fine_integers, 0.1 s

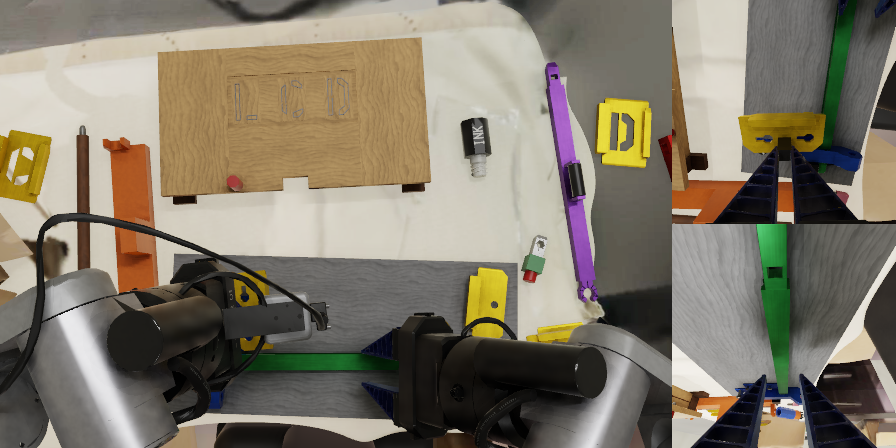R 205 -57 48, -1 46 -89, -100 -1 0, 35. L 267 92 84, 6 -24 -97, -99 -12 -4, 14. Camera 304 1 749, 10 -3 -100, 0 -100 3
20489,-5718,4782,-19644,19525,4790,3515,26656,9150,8400,22264,-19890,3170,1378

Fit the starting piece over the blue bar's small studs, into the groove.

20481,-5716,4777,-19645,19539,4798,3476,26508,9391,7431,22192,-20777,2236,0
